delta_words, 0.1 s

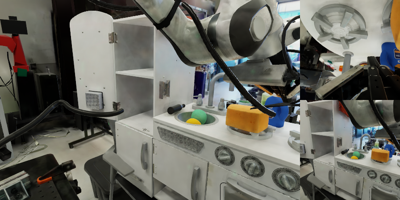R 368 129 478, 59 78 21, -46 11 88, 0. Camera 253, 0 26 97, 100 0 0

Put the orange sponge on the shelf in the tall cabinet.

R right 8 down 25 away 10
